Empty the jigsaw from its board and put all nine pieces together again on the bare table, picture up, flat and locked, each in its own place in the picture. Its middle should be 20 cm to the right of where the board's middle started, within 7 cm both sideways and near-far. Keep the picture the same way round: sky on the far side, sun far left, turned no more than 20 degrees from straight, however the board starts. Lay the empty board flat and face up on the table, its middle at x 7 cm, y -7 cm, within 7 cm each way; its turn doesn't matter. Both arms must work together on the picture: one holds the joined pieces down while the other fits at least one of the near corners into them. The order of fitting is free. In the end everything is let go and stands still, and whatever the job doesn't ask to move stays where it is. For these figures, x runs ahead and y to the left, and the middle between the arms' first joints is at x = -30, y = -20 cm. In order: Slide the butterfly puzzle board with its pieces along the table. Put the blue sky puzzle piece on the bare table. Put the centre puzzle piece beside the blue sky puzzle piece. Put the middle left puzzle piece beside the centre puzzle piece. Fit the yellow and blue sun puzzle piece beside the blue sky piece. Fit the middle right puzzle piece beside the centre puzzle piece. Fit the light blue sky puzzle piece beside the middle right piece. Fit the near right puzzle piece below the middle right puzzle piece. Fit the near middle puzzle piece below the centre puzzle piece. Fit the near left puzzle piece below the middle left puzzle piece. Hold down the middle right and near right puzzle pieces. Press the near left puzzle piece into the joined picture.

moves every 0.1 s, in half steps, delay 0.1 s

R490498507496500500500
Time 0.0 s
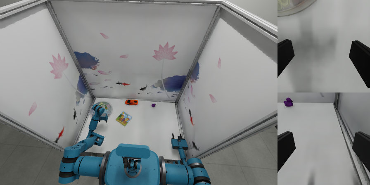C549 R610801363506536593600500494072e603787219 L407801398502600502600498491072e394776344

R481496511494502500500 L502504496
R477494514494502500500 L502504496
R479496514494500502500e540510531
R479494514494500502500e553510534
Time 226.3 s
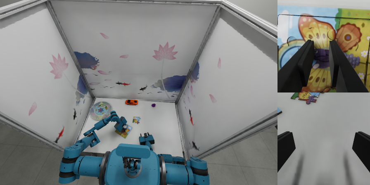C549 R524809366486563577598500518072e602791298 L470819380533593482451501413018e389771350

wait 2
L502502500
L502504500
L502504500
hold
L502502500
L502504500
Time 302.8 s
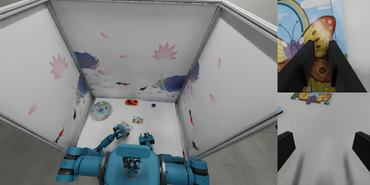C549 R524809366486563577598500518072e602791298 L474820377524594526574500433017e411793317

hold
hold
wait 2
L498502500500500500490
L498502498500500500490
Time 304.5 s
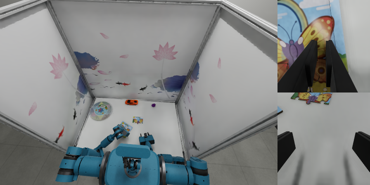C549 R524809366486563577598500518072e602791298 L474819377523594526574500433010e411793317

L502494500
L500494498
L500494498
L502496500
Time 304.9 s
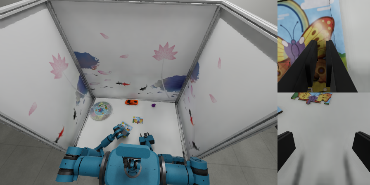C549 R524809366486563577598500518072e602791298 L474819376523594526574501433010e412793317

hold
hold
hold
L509500507500496500500
L519498515500494500500
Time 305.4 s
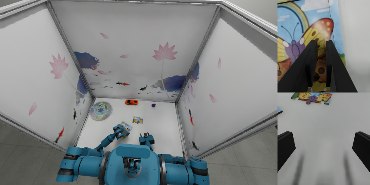C549 R524809366486563577598500518072e602791298 L475818377523594526575500434010e413792318

L521498516500494500500
L521498516500494500500
L519498515500494500500
L517500513500494500500
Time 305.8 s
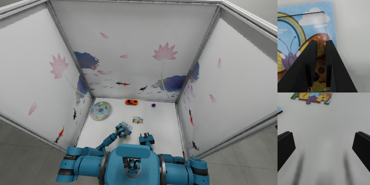C549 R524809366486563577598500518072e602791298 L480818380522594527578500437010e417791320

L515500511500494500500e501494514
L513498511e497492516
L511498509502496500500
L511500509
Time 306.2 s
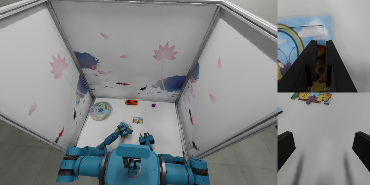C549 R524809366486563577598500518072e602791298 L482818383521594529580501441010e419790322

L513502507500498500500
L510500505500496500500
L508498505e497494514
L506500506e493492519
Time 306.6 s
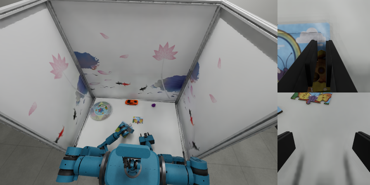C549 R524809366486563577598500518072e602791298 L485817384520593529582500442010e421789323

L504500506500498500500
L506500506
L506500504
L504500504500498500500
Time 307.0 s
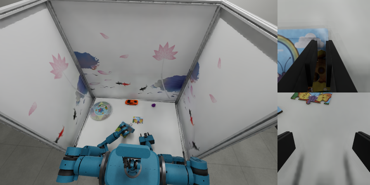C549 R524809366486563577598500518072e602791298 L486818385520593529582500443010e421788325

L504500504
L504500504e495494512
L504500504500498500500e493494515
hold
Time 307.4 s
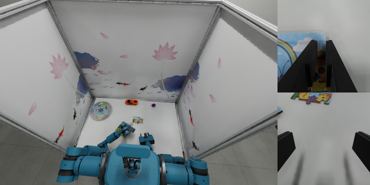C549 R524809366486563577598500518072e602791298 L487817386520593530583500445010e421787326

L502500502
L504500502500498500500
L504500504
L504500504
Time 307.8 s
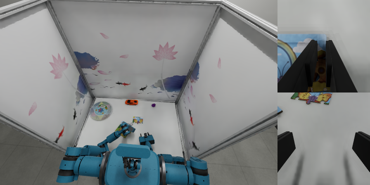C549 R524809366486563577598500518072e602791298 L488818386519594530584500445010e421787327

L504500502
L504500502500498500500
L504500504
Le495496510
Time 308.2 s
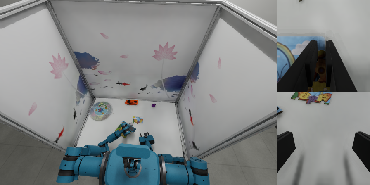C549 R524809366486563577598500518072e602791298 L489818387519594530584500446010e422786328

Le493496509
hold
hold
hold
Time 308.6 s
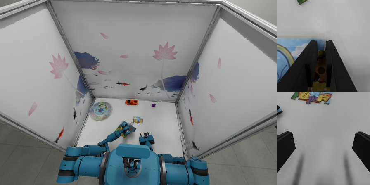C549 R524809366486563577598500518072e602791298 L489817387519593530584500446010e422786329

L509500507500496500500
L519500513500492500500
L523500514500492500500
L521500514500494500500
L519498515500494500500
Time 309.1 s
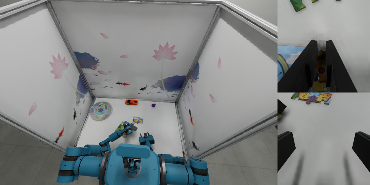C549 R524809366486563577598500518072e602791298 L493818390517594531587500450010e426784330

L517498513500494500500e507486519
L515500511e504486520
L513500511500496500500
L513498509
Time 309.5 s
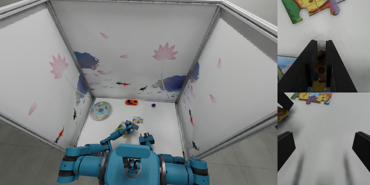C549 R524809366486563577598500518072e602791298 L497818393516594531589500454010e429782332

L513498507500496500500
L511500507
L509500507500498500500e499490516
L506500506500496500500e497490518
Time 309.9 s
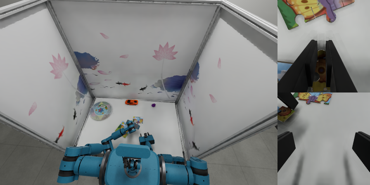C549 R524809366486563577598500518072e602791298 L499818394516594532590499457010e430780333

L506500506
L508500505
L504500506500498500500
L504498504
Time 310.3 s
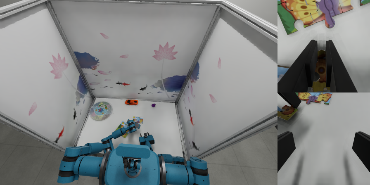C549 R524809366486563577598500518072e602791298 L500818395515594532591500458010e431779335

L506498504500498500500
L504500504
L504500504e497492512
L504500504500498500500e497492512
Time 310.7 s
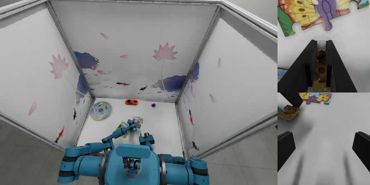C549 R524809366486563577598500518072e602791298 L502817396515594532591499459010e432778336

L502500504
L504500502
L504500502500498500500
L504500502
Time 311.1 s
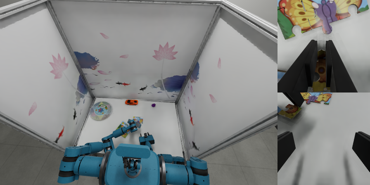C549 R524809366486563577598500518072e602791298 L502818396514594532592500460010e432777337

L504500504
L502500504500498500500
L502500502
L504500502
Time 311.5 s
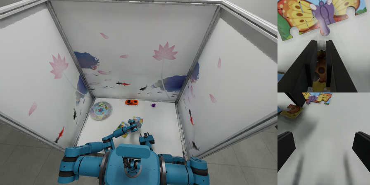C549 R524809366486563577598500518072e602791298 L503818397514594532592500461010e432776338

Le497494510
Le497494508
hold
hold
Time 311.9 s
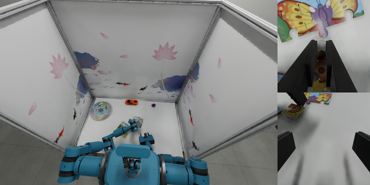C549 R524809366486563577598500518072e602791298 L503817397514594532592500461010e433776338

hold
L509500507500496500500
L519500515500492500500
L523498516500492500500
L523498514500494500500
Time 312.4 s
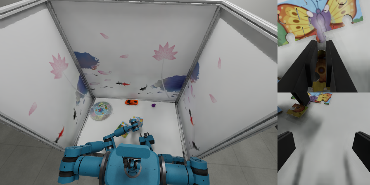C549 R524809366486563577598500518072e602791298 L506818399512594533594500465010e436774339

L519498513500494500500
L517498513500494500500
L515500511500494500500e509482515
L513498509e505482518
